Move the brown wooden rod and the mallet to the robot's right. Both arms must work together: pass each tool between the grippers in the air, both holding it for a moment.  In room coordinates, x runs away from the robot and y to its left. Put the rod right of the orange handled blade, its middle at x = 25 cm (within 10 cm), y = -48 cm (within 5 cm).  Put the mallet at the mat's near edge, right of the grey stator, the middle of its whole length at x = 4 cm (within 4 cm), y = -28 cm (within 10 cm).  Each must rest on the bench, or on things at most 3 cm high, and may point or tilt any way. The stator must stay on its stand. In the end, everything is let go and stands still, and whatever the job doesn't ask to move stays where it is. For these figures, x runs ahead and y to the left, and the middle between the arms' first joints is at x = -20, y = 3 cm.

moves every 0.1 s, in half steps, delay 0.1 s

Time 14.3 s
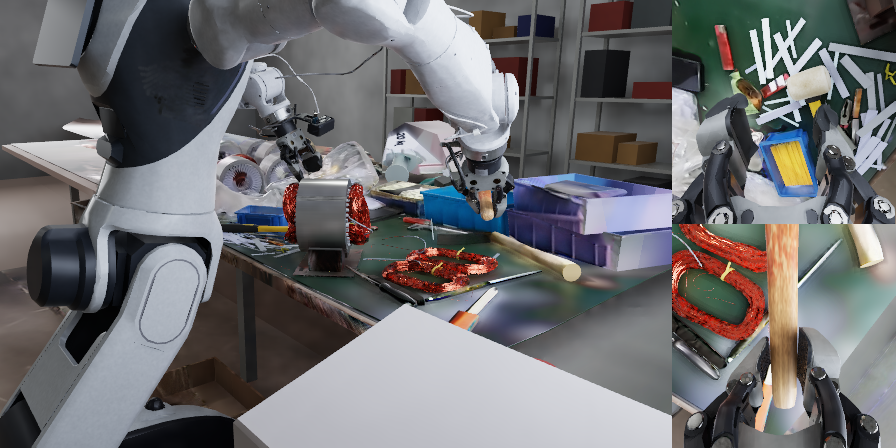C514 R570561504524581554596489473024e505473421 L480562613544590497448523418053e378504638

R519526458499514504490 L479522500492490506500
R524534451500520506490 L475526499488486505500
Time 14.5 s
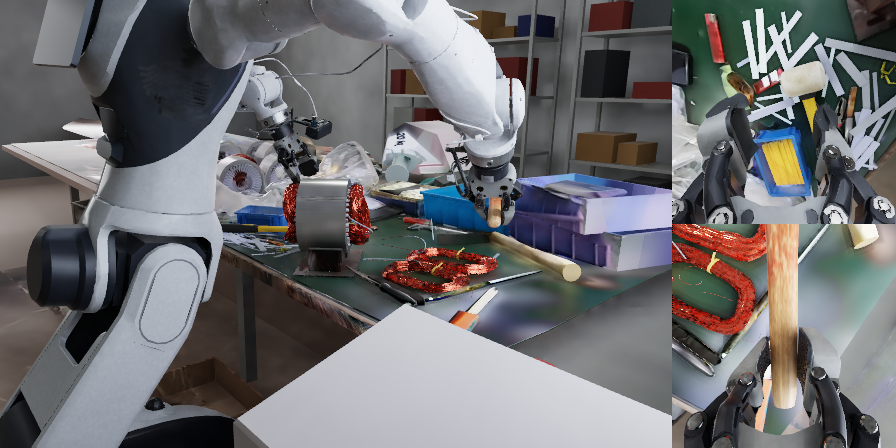C514 R572563501526581553595490469024e505473421 L479563613543590496450520416053e376505638

R528544437500524506490e505494504 L470532501487484507500
R517528459501514504490e505494504 L480522502492490506500
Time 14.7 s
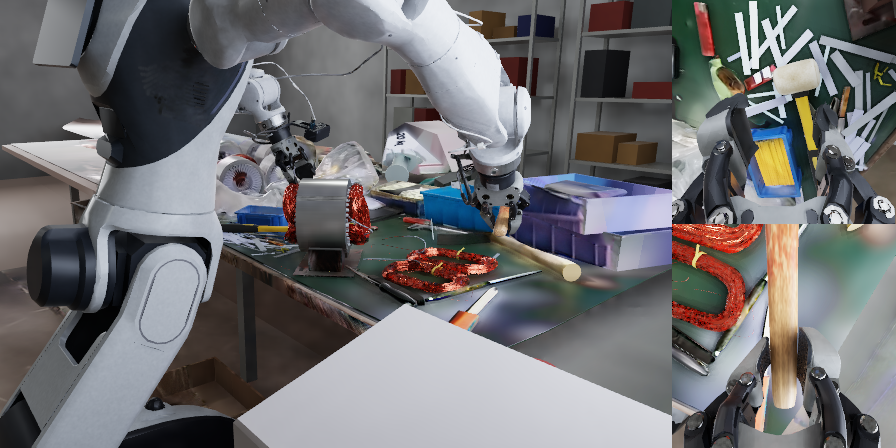C514 R575567495528581551592493461024e505472421 L476566613541591494455515412053e374505637

R512536462498514506490 L482522503492490504500
R516546461500518506490 L476526503490486505500
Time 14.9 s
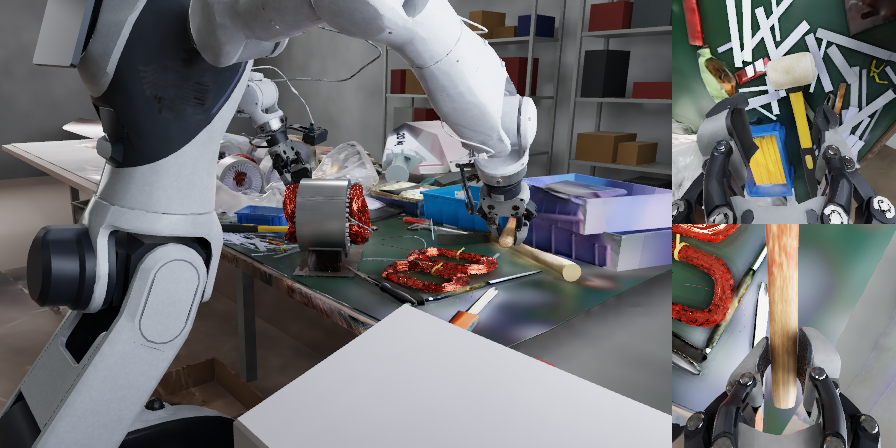C514 R576569492529582549590494457024e506473421 L474568613541591493457513410053e373505637

R514556454500522506490 L470532503489484507500
R508542467501516504490 L480522502492490504500
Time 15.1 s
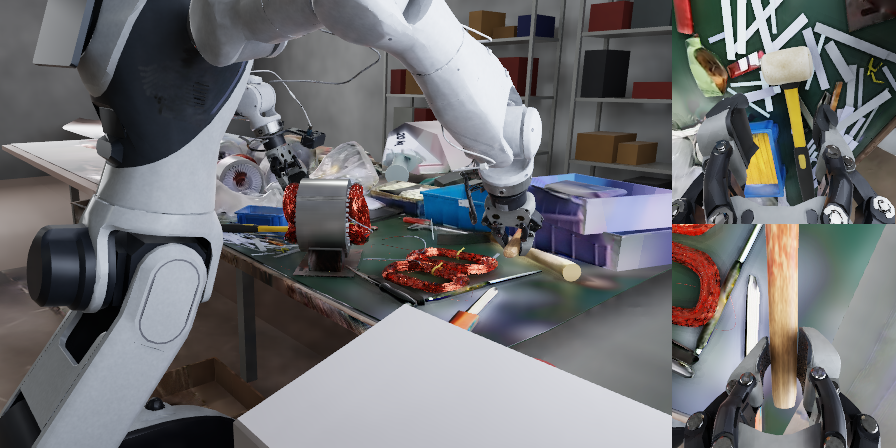C514 R578575487531583547587495450024e506475421 L471571613539592492462508408053e371505637

R506536475501512504490 L483520501494492505500
R507532477501512504490 L483518501494490505500
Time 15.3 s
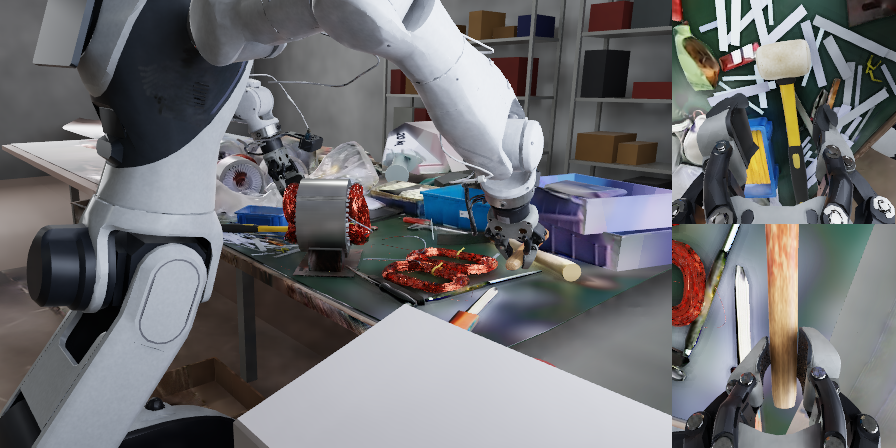C514 R579578485532583546585497447024e506476421 L470573613538592492465506407053e370505636

R507532477499512504490 L485516502495492503500
R506526481499510502490 L487514502495494503500
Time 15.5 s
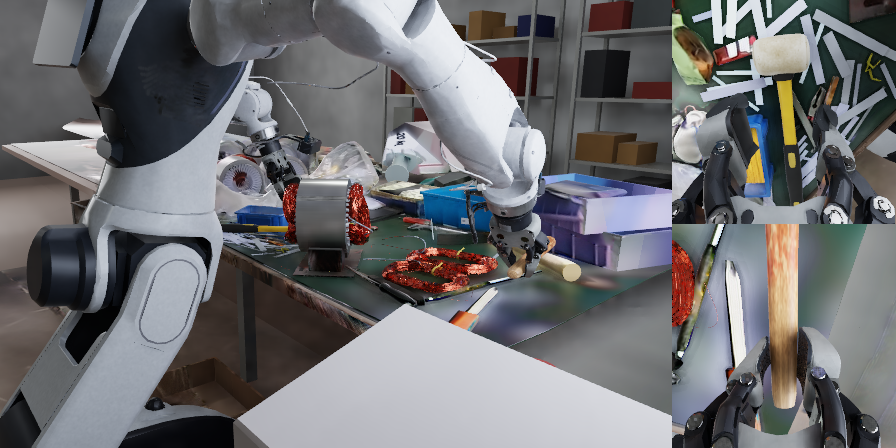C514 R580581482533583544583497444024e507478422 L468574613537592491467504406053e369505636

R502522486501508503490 L489512501495494503500
R502518488501506503490 L491508501497494501500
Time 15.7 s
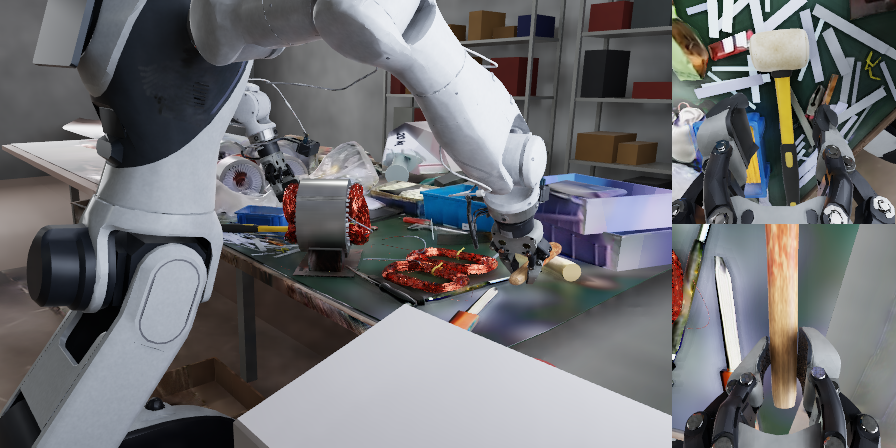C514 R580583481534583544581498441024e507479422 L467575613536593490469502405053e369505636

R503514490 L494506500497496501500
R503514490499504502490 L494506498
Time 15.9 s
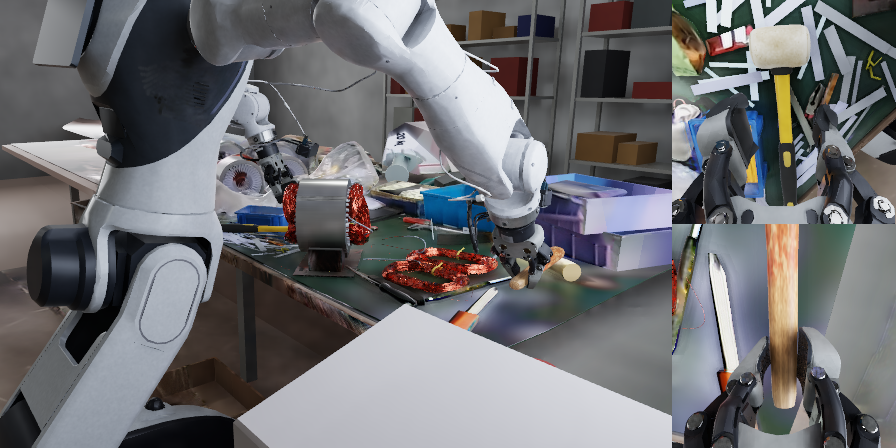C514 R581584480534584543580498440024e507480422 L467576614536593490471501404053e368504636

R502514492499504502490 L496506499497498501500
R500514492501504503490 L494508500
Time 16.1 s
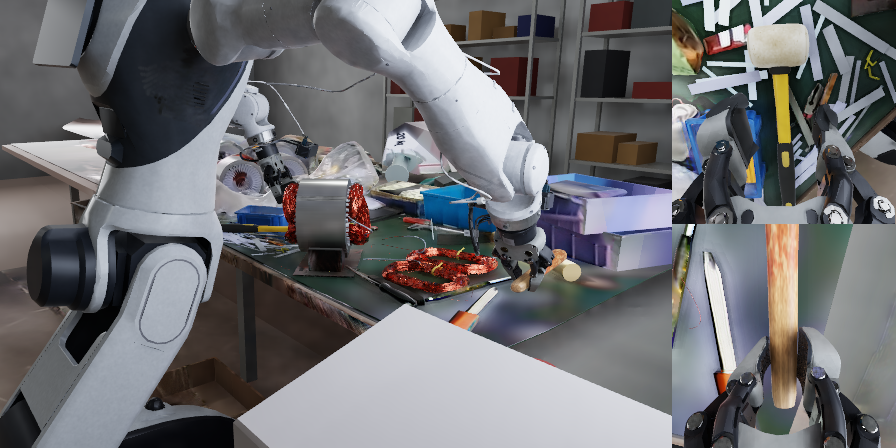C514 R581585479534584543580499440024e507481422 L466576613536593490471501404053e368505636

R500512492501506503490 L494506500497496501500
R500508494 L496504501
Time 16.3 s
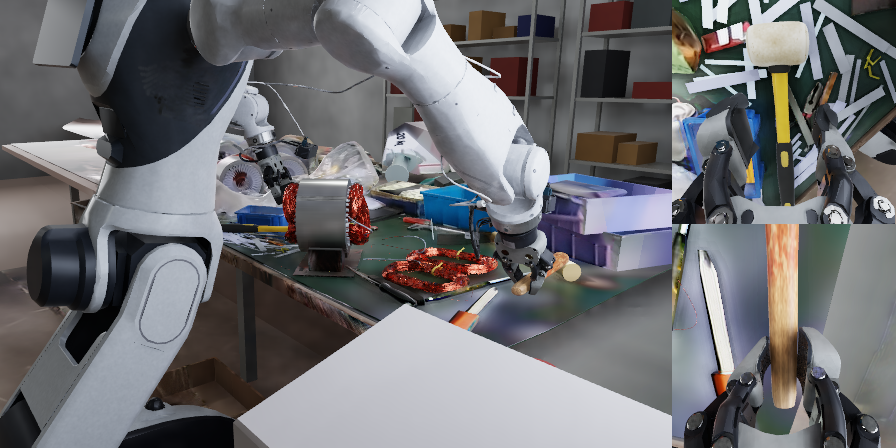C514 R581586478534584543579500438024e507481422 L466577613536593490472500404053e368504636

R499504497
R499504497
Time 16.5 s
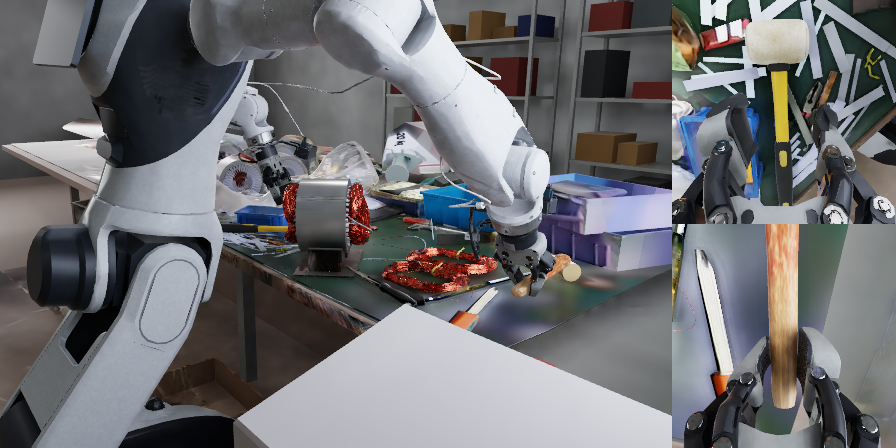C514 R581587478534584543578500438024e507482422 L466577613536593490473500404053e368504636

R499504497
hold
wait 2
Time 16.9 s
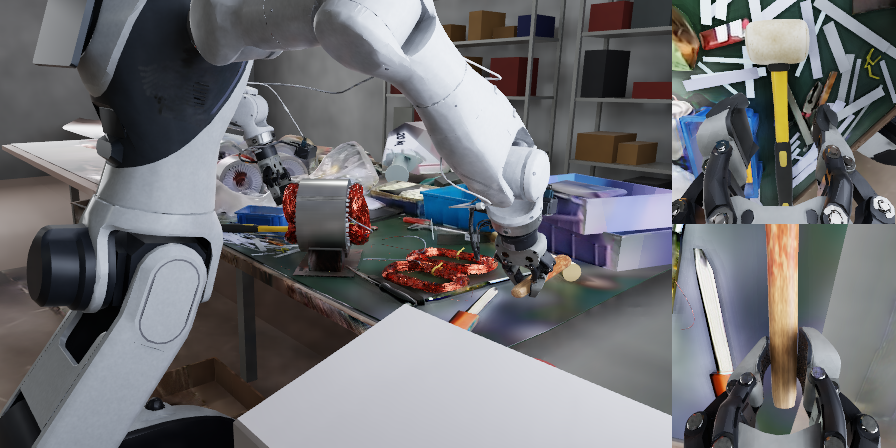C514 R581587478534584542578500438024e507482422 L466577613536593490473500404053e367504636

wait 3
R500508500 L499520502502500507494
R500516500 L497538503504500516494
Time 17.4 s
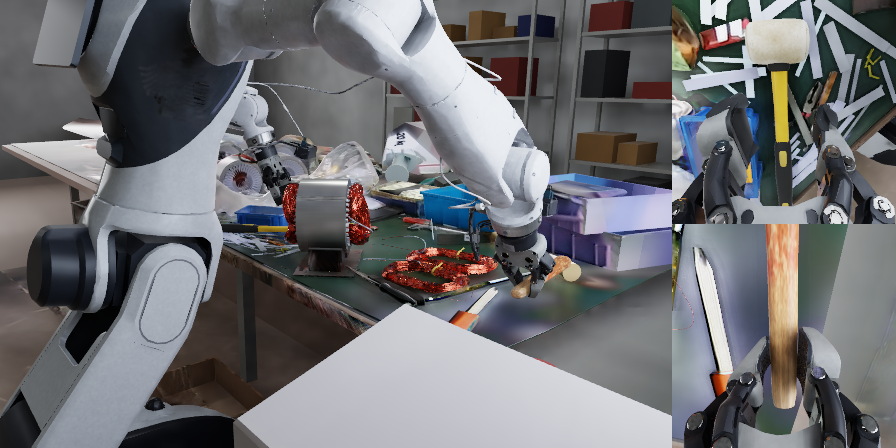C514 R581587478534584542578500437024e507482422 L465578614534594490473500404051e369506636

R499530502 L497558501506498523491
R499538502 L499568504507498525494
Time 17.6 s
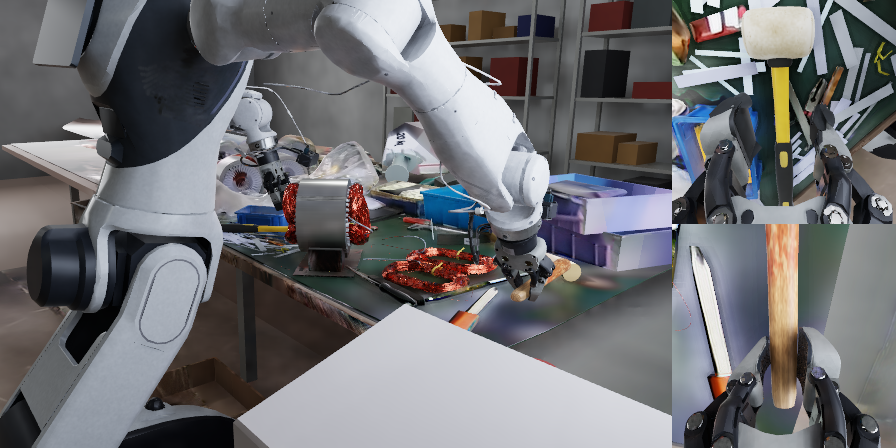C514 R581590478534584542578500437024e507485422 L465584615527596492474500403045e373509635

R497528501 L500550500503500518500
R500522500 L502536501502500507500
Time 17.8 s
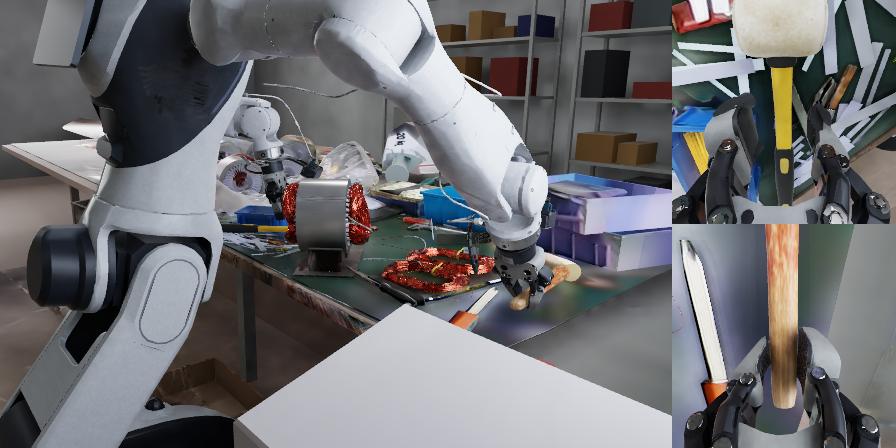C514 R581594478534584542578500437024e507487423 L465590614520598493475499403042e377511634

R502522501 L501536503
R499524502 L499542497
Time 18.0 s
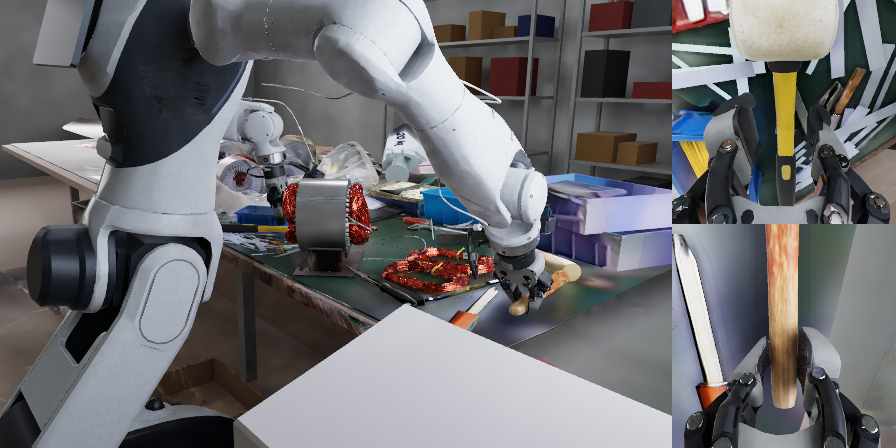C514 R581596478534584542578500437024e507489423 L465593616519598495475500403042e378513633

R500520500 L497544495
R500512500500498500525 L497526495500502500460
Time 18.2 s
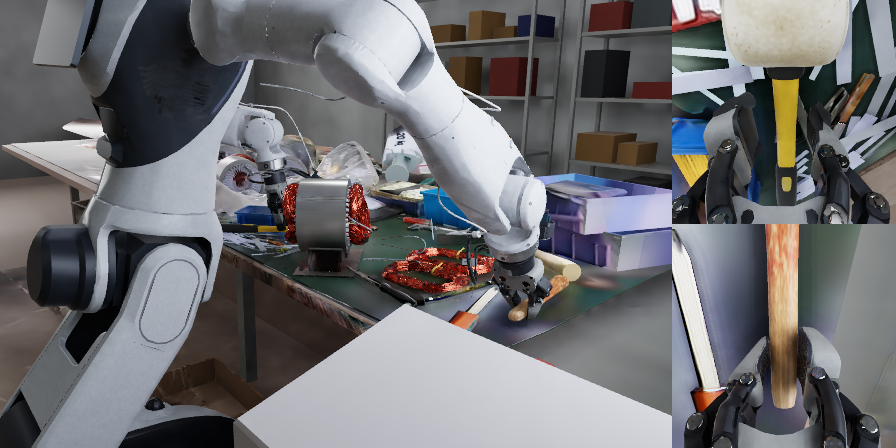C514 R581598478534584542578500437024e507491423 L465597615520598495475500403042e378514633

R502504501500498500525 L497512497500502500460
R502498501501498498521 L498502499500500500471
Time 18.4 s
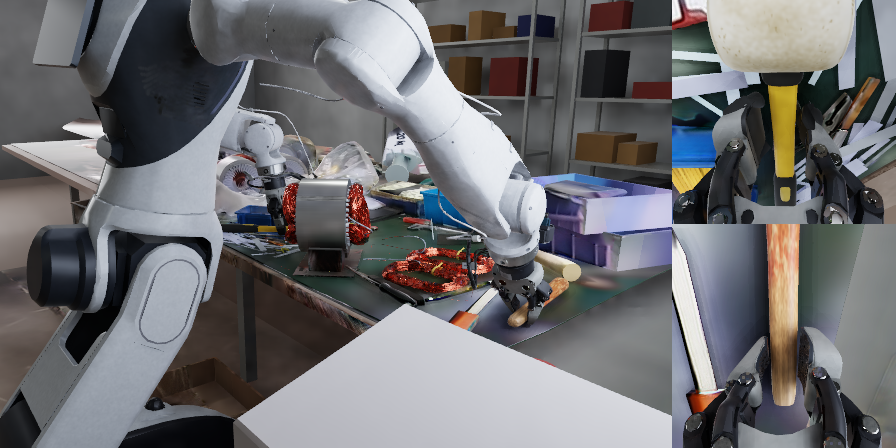C514 R581599478534584543578500438043e507492424 L465598615519598494475499403022e379515632

R502498501501500498505 L498502499500500500478
L498502499500500500478
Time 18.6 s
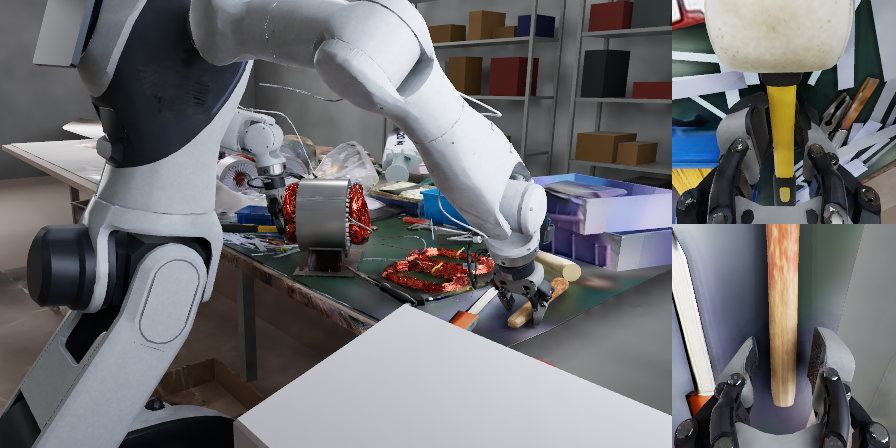C514 R581598479534583543578500438048e507492424 L465598615520598494475499403022e379515632

L498502499500500500478
hold
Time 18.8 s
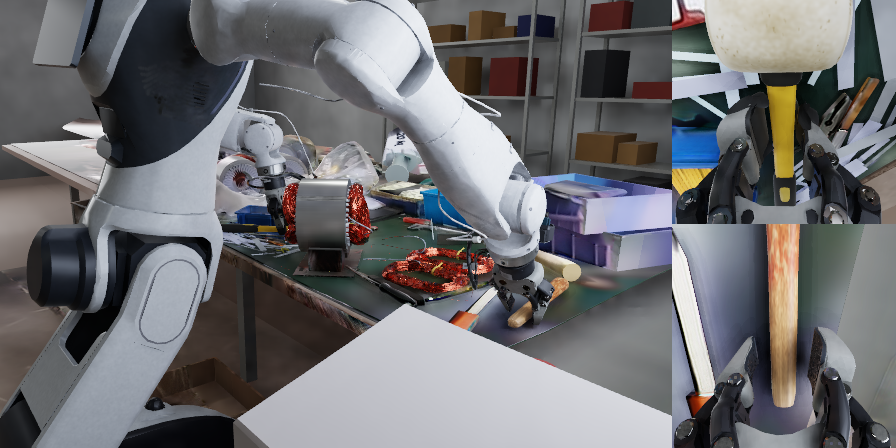C514 R581598478534584543578500438048e507491423 L465598615519598494475499403022e378514632

R498482499 L501482498
R498464499 L503462499
R499436502 L513426498
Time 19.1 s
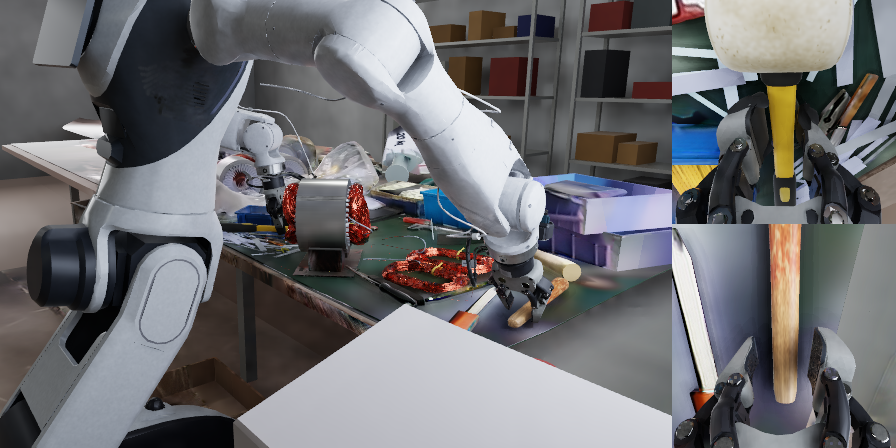C514 R581595478534584543578500438048e507488423 L464596614518598494475499403022e378514633

R501418504 L523402501
R493414521505500506500 L532398497499500496490
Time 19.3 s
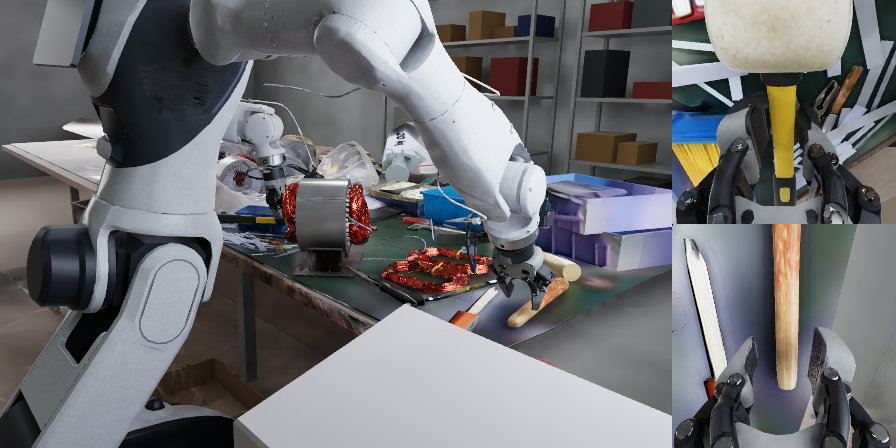C514 R580588479534584543578500438048e507482422 L465587614518598494475498403022e379512634

R482418536512500510500 L537404495495496496490
R474426557519502514500 L542416492484488497490
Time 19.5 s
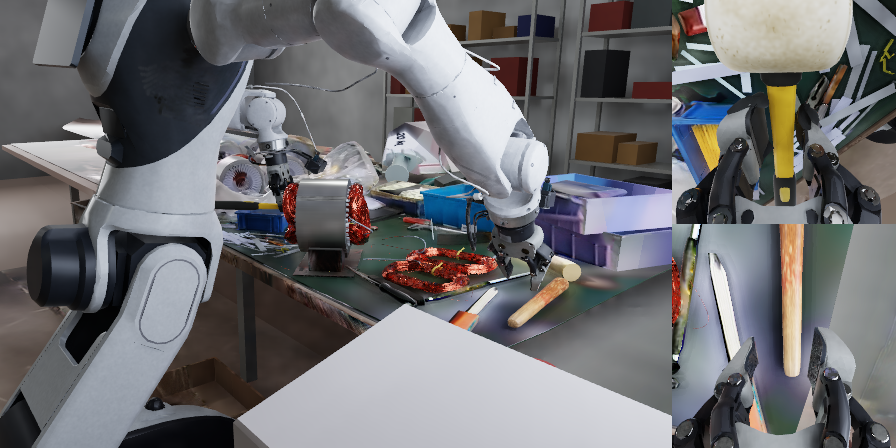C514 R578580482530583546578506437048e506477421 L467578614518598492477496403022e380510636

R467434565519502519500 L549424490474482496490e527474515
R463438572521502521500 L552432493470476497490e529474515
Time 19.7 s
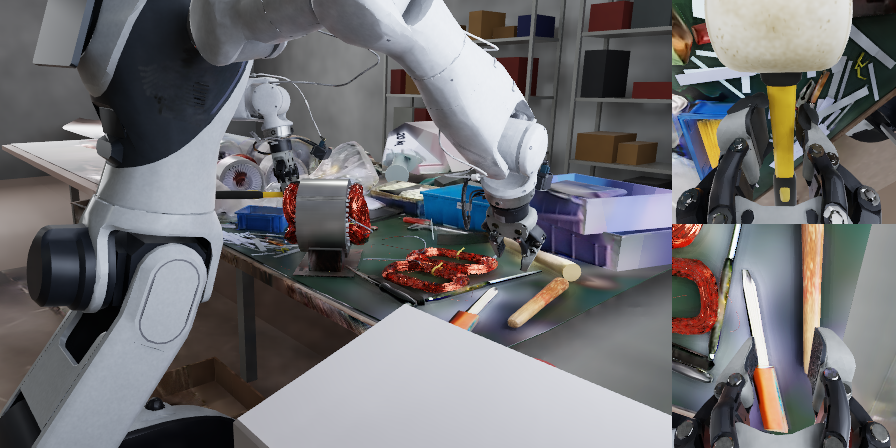C514 R574574488525582551576516437048e506473421 L472571611519597483483486402022e383508637

R465436573523502520500 L555434498472476496490
R465438573523502520500 L557436492471478497490
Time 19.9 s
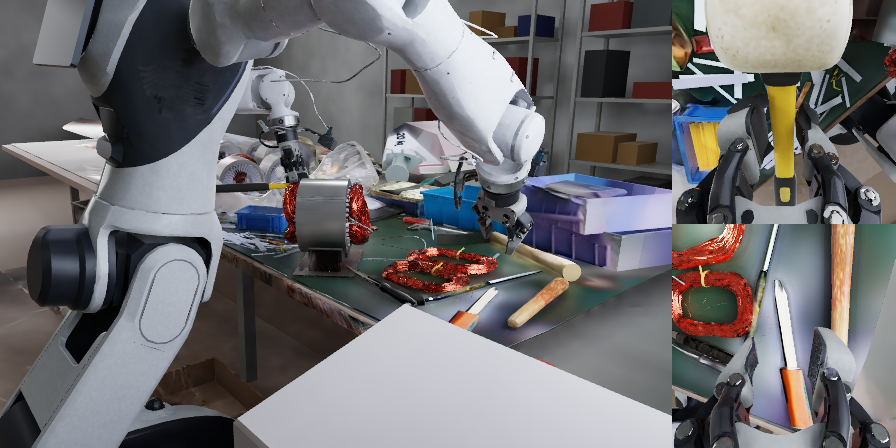C514 R570568495519580557573527438048e505472421 L476565611521594475492476403022e386507638

R465438573521502519500 L558436489471478497490
R465438573521502519500e501488503 L558436489470476497490e531480508
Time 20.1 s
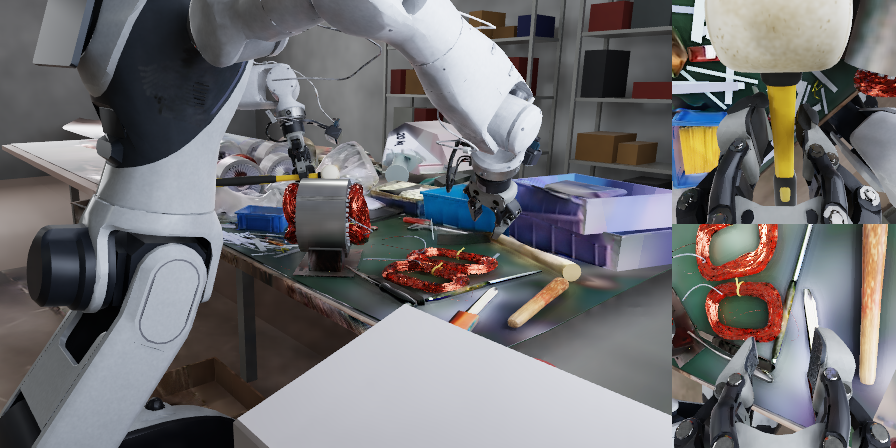C514 R566562503513576563570538440048e505471421 L482559609524591466500465406022e389506638

R465438573523504520500e501490503 L556438488470476497490e529476509
R466450563520502517500 L552450495475480499490
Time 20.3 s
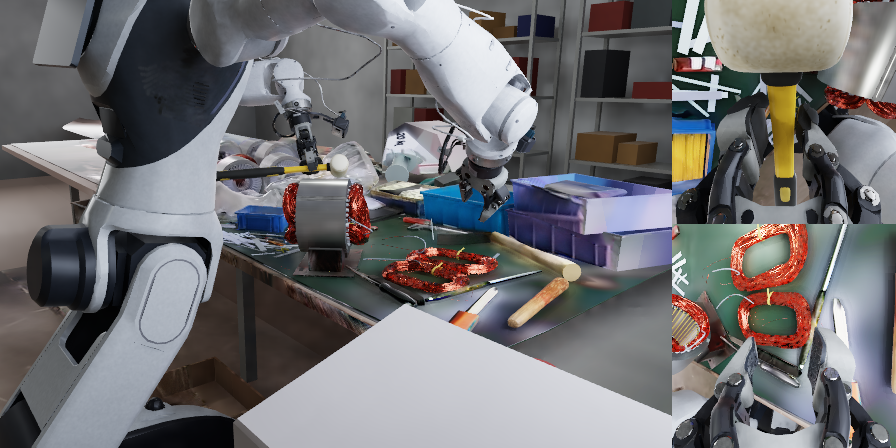C514 R563555510509572569566548442048e505470421 L487554608528587458508455411022e392505638

R468456557516502515500 L547458491476482497490
R476462549515502513500 L538462491480486498490
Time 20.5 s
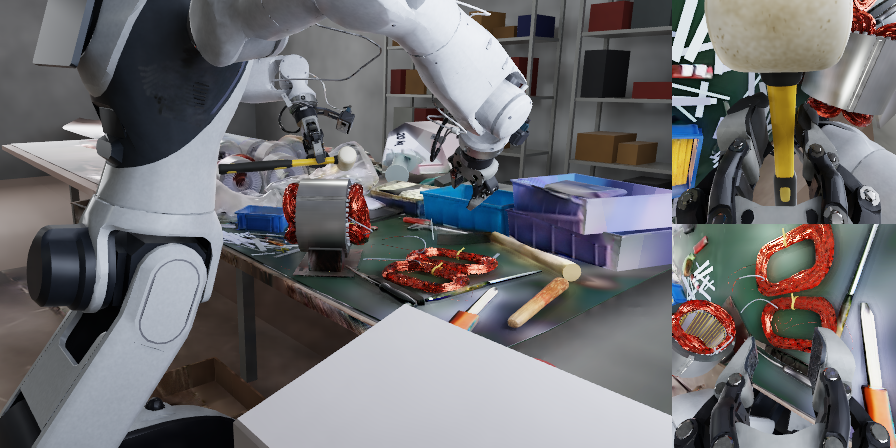C514 R559552515505568573562555444048e505470421 L491550607531583453513447416022e394505638

R473464552517502514500 L538464491480486498490e516488503
R470464558516502515500 L541464488478484497490e516486503
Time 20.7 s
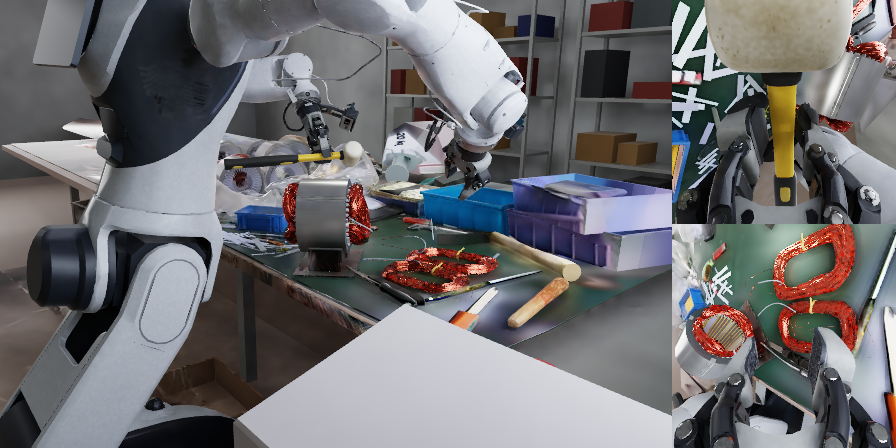C514 R557548520503564576559561447048e506472421 L495547606533579448517441422022e396504638

R473466554515502513500 L535470494482486497490
R472468556517502514500 L535474490480486492490
